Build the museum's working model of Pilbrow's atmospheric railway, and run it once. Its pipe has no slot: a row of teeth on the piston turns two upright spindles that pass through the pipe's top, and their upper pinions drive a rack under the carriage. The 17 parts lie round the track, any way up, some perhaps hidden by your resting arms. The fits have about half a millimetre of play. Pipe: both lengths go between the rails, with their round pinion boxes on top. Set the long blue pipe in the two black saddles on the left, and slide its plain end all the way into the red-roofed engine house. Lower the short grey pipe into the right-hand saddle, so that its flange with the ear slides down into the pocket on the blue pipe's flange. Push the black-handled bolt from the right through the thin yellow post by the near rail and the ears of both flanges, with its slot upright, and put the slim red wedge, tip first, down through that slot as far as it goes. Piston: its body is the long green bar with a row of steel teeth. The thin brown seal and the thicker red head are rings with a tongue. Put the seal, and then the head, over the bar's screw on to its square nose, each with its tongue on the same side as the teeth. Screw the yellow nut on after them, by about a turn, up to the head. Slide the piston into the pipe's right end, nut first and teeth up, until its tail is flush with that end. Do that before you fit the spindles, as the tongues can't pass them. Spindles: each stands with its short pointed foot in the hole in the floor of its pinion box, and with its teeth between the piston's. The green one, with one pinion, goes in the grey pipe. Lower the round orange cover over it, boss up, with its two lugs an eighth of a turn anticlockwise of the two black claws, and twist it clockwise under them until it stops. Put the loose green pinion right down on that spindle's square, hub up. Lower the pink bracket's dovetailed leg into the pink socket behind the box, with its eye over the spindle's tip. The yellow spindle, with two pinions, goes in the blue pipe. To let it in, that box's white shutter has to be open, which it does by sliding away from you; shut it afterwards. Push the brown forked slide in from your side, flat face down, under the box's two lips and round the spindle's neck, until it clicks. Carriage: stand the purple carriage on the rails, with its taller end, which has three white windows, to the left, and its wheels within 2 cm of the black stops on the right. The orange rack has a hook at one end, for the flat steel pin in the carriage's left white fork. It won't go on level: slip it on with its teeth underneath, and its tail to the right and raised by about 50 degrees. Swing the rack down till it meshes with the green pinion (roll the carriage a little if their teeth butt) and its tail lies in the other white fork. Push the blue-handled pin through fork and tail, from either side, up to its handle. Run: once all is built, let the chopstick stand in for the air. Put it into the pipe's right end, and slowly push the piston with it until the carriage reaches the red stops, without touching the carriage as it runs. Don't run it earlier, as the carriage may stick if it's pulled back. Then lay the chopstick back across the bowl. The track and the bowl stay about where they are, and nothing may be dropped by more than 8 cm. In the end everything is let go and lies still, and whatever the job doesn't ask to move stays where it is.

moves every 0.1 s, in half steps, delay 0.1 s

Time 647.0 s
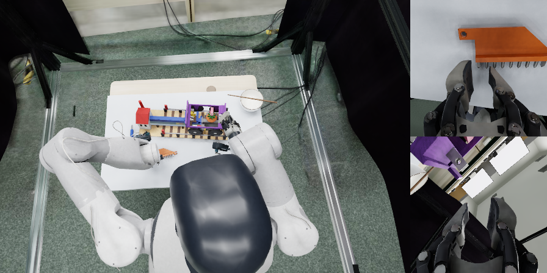C570 R528758370474530592424435500027e537662302 L445804330494598517596501527022e409675304

L501510501
L501508499
L501504499
hold
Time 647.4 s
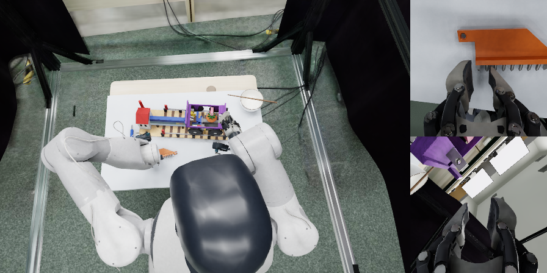C570 R528758370474530592424435500027e537662302 L445806330494598517596501527022e410676305

hold
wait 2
L501500499500500500478
L501500499500500500478
L501500499499500501484
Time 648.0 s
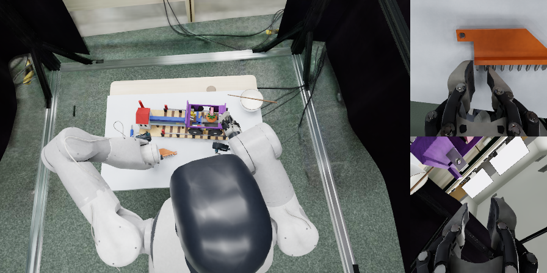C570 R528758370474530592424435500027e537662302 L445806330494598517596501527017e410676305

L500500497499500501484
L499500499500500500484
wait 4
L501484499
L501468499
